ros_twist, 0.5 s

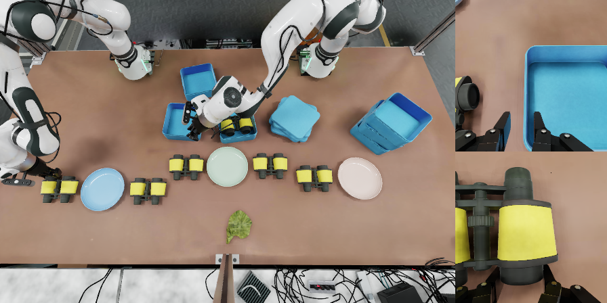R 627 -827 30, 13 -17 -98, -1 -99 17, 48. L 433 -169 108, -5 -57 -82, -100 8 0, 30. Camera 823 19 936, -33 -1 -94, 0 100 -1

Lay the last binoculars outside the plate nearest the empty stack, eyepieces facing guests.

right_twist: {linear: {x: -0.007, y: 0.005, z: 0.025}, angular: {x: 0.00, y: 0.01, z: 0.00}}
right_gripper: {position: 0.064}
left_twist: {linear: {x: -0.006, y: 0.062, z: -0.003}, angular: {x: 0.14, y: 0.01, z: -0.33}}
left_gripper: {position: 0.062}
